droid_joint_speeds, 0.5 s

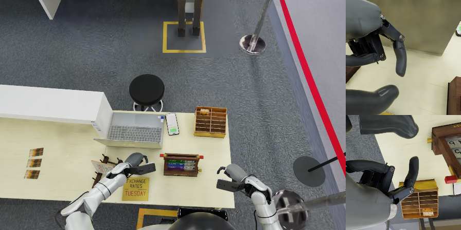R joints -10 -27 11 -114 24 48 11, 346 -174 249, -1 65 -76, 100 1 0, 31, tips 69 92 120, 66 123 143, 46 91 76, 21 106 83, 1 113 79. L joints -34 33 -58 -76 -9 -4 9, 414 206 136, -6 -47 -88, -100 1 7, 16, tips 58 -113 93, 55 -129 121, 32 -104 59, 13 -114 66, -8 -116 61. Camera 71 36 1385, 47 3 -88, 6 -100 0

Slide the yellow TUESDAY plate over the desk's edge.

[0.00, 0.00, 0.00, 0.00, 0.00, 0.00, 0.00, 0.64, 0.000, 0.000, 0.000, 0.000, 0.000, 0.000, 0.000, 0.000, 0.000, 0.000, 0.000, 0.000, 0.000, 0.000, 0.000, 0.00, 0.02, -0.02, 0.02, 0.04, -0.11, 0.13, 0.77, 0.000, 0.002, 0.003, 0.000, -0.002, 0.001, 0.000, 0.000, 0.000, 0.000, 0.000, 0.000, 0.000, 0.000, 0.000]
